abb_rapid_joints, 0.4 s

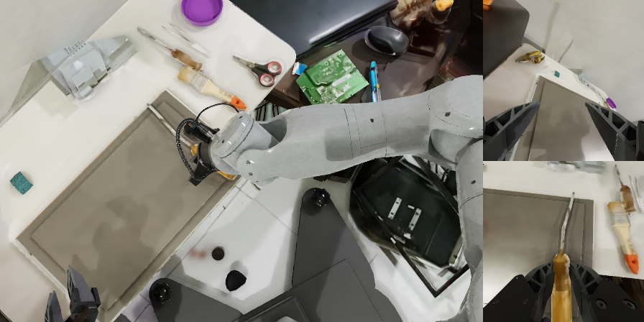R joints -25 -56 0 -103 113 35 -53, 439 -9 157, 40 22 -89, 48 -88 0, 23. L joints 140 -93 -118 -136 -55 28 -6, 308 311 233, 93 -1 -37, 23 -76 61, 74. Camera 163 42 1068, 24 -12 -96, -44 -90 0
T_ROB_R: MoveAbsJ [-25.1,-55.6,-0.1,-102.9,112.6,35.4,-53.2], vmax, fine, tool0;
T_ROB_R: g_MoveTo 22.6;
T_ROB_L: MoveAbsJ [140.4,-92.7,-117.9,-135.7,-54.6,27.8,-5.7], vmax, fine, tool0;
T_ROB_L: g_MoveTo 73.9;

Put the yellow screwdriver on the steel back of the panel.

T_ROB_R: MoveAbsJ [-25.4,-55.9,-0.2,-102.7,112.3,35.2,-53.1], vmax, fine, tool0;
T_ROB_R: g_MoveTo 37.0;
T_ROB_L: g_MoveTo 73.5;
